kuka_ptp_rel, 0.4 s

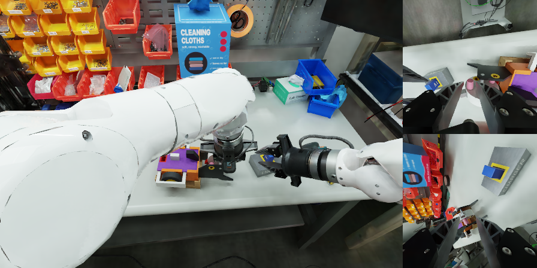R joints 74 -67 -111 -121 -152 28 27, 462 -198 145, 63 53 -57, -49 -30 -82, 32. L joints 130 101 -126 -74 -28 -41 -36, 482 -111 127, 22 -14 -97, 17 98 -11, 23. Camera 96 17 658, 68 -8 -73, -12 -99 0

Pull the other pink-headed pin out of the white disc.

R: GRIP(32.0)
L: PTP_REL {A1 2.67, A2 -1.31, A3 -2.25, A4 0.36, A5 2.25, A6 1.67, A7 -1.65}
L: GRIP(24.0)
